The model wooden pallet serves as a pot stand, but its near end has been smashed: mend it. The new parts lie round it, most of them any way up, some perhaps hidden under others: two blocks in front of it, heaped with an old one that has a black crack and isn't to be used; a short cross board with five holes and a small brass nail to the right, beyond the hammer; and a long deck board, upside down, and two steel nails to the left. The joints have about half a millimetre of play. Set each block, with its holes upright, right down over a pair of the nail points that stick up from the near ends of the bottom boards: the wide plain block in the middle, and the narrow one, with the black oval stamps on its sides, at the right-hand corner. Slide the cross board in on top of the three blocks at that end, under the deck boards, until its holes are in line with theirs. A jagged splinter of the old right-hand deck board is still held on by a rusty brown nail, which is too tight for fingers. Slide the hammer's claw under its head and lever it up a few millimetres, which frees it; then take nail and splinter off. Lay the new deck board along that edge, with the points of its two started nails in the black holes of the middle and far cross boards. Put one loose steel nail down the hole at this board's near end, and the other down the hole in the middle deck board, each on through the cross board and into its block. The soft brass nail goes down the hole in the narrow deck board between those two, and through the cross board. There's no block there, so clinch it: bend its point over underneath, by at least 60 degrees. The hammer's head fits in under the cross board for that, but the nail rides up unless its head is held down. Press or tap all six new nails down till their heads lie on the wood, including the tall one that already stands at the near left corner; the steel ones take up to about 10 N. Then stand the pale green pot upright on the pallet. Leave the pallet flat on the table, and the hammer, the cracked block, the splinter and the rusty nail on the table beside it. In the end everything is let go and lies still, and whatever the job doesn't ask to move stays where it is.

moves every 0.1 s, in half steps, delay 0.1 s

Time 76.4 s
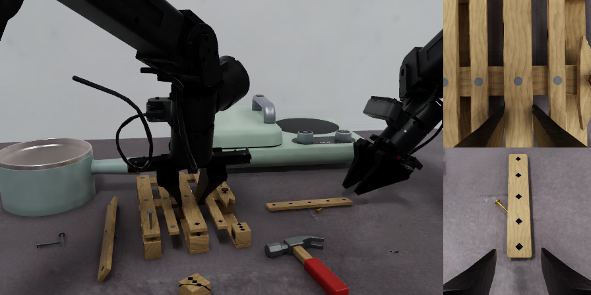C518 R559576417431570480485513598040 L491573397494593535598499520024

L508502485498510500490
L510502481498512500490
L510502483496510500490
L510502481496512500490
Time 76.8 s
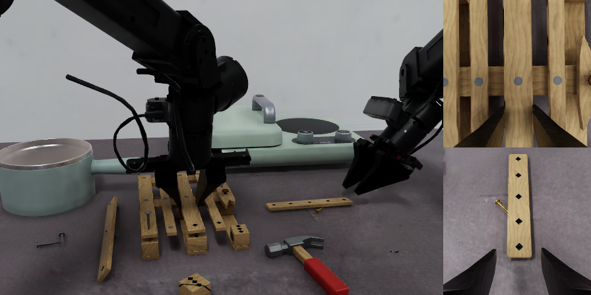C518 R559576417431570480485513598040 L491573396495593536599499517024

L513500477496514501490
L513500477496512500490
L510502483496508500490
L508502487496506500490
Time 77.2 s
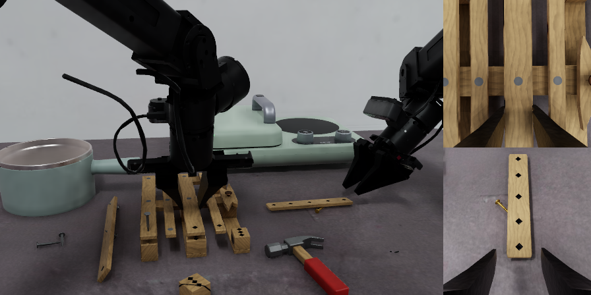C518 R559576417431570480485513598040 L492573395496593536599499513024

L507502489
L507500489
L507500489
L505502489
L505502491
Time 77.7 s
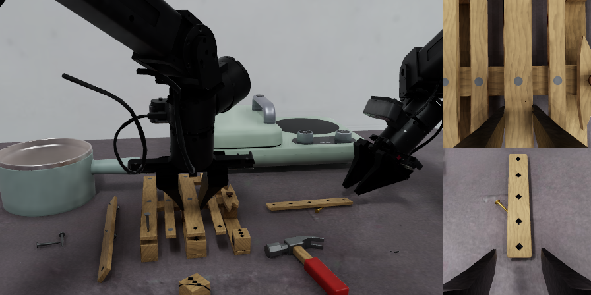C518 R559576417431570480485513598041 L492573394496593536599500512024

L503500494
L500500496
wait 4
R492508499500500498500
R484516498
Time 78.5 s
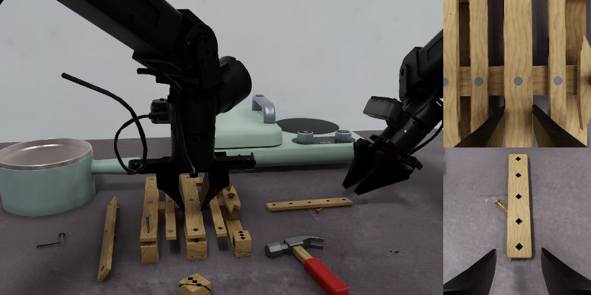C518 R559576417431570480485513598041 L493573393497594535599500510024

R482518498500500496500
R486516498
R490512499
R492512499
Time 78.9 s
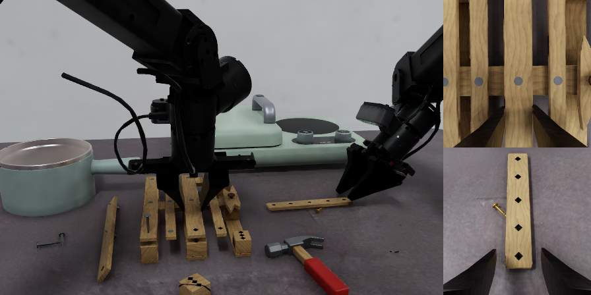C518 R556578416432570480485513598041 L493573393497594535599500510024

R490512499
R490512499
R492510499
R494506499
